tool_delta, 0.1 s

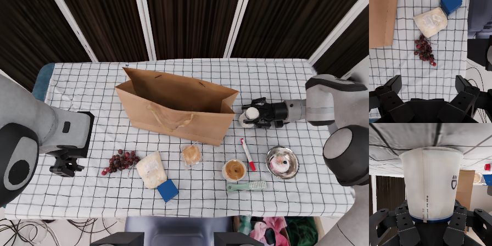R 265 773 356, -98 19 -1, 2 0 -100, 55. L -268 520 133, 0 100 2, -2 2 -100, 85. Camera 842, 0 93 38, 100 0 0

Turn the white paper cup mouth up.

R501498496500500501499
